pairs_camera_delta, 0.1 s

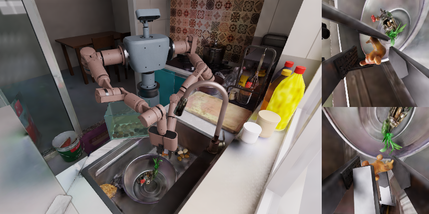R 21 263 922, 7 77 64, -90 -22 37, 59. L 25 251 927, -18 94 -29, -11 27 96, 61. Camera 706, 0 -83 -56

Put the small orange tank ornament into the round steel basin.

R: position x=+0 y=+0 z=+0 grip=-5 | L: position x=+2 y=-11 z=+5 rotation rx=+0.0 ry=+0.1 rz=+0.2 grip=+1
